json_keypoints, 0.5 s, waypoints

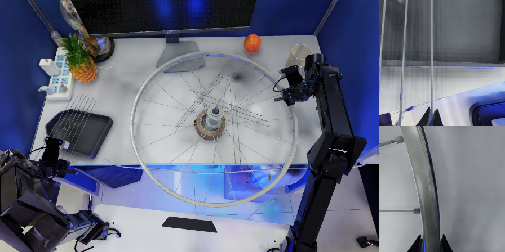R 523 -311 62, 26 12 -96, 42 -91 -1, 13. L 204 463 39, 49 -9 -87, -14 -99 2, 1. Camera 12 -14 886, 40 7 -91, 11 -99 -2
{"right": {"points": [492.2, -326.1, 176.6, 516.3, -296.5, 61.7, 529.9, -326.1, 61.6]}, "left": {"points": [145.5, 474.2, 142.9, 202.2, 453.2, 38.8, 205.2, 473.8, 38.3]}}

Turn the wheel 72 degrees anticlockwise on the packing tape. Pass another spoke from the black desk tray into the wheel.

{"right": {"points": [492.3, -326.4, 176.4, 519.0, -302.4, 61.5, 527.3, -320.6, 61.3]}, "left": {"points": [138.5, 463.1, 182.9, 195.5, 442.6, 78.8, 198.4, 462.4, 78.4]}}
